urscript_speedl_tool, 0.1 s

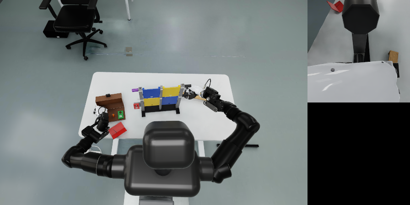R 211 1008 591, -76 65 -7, -9 0 100, 18, tips -54 118 196, -56 174 188, -64 128 153, -84 130 144, -104 131 134. L -396 1151 495, -13 99 -1, -2 1 100, 18, tips 38 129 191, 45 178 196, 56 130 159, 76 134 150, 96 137 141. Camera 1190, -1 88 47, 100 1 0

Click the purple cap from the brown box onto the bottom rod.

speedl(in_tool([0.000, 0.000, 0.000, 0.00, 0.00, 0.00]), a=5) # right
rq_move(255) # right
set_thumb([0.000, 0.000, 0.000]) # right
set_index([0.000, 0.000, 0.000]) # right
set_middle([0.000, 0.000, 0.000]) # right
set_ring([0.000, 0.000, 0.000]) # right
set_little([0.000, 0.000, 0.000]) # right
speedl(in_tool([0.009, 0.001, -0.064, 0.00, 0.00, 0.00]), a=5) # left
rq_move(255) # left
set_thumb([0.000, 0.000, 0.000]) # left
set_index([0.000, 0.000, 0.000]) # left
set_middle([0.000, 0.000, 0.000]) # left
set_ring([0.000, 0.000, 0.000]) # left
set_little([0.000, 0.000, 0.000]) # left
